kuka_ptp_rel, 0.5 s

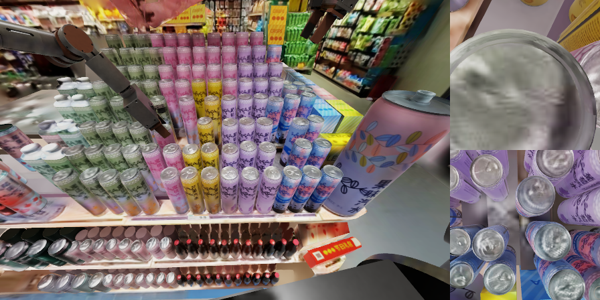R joints -113 -75 122 -35 -10 -112 130, 654 -356 576, 12 36 -93, 98 -19 5, 72. L joints -57 75 70 -81 2 -56 -127, 644 129 323, 12 -38 -92, -95 -30 0, 72. Torso joints 567. Base. Head -10 42. Camera 149 -14 617, 75 -12 -65, -17 -99 -1

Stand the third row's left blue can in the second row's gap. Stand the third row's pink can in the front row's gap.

R: PTP_REL {A1 6.57, A2 4.06, A3 -7.65, A4 -26.96, A5 1.95, A6 20.25, A7 -0.99}
L: GRIP(71.7)
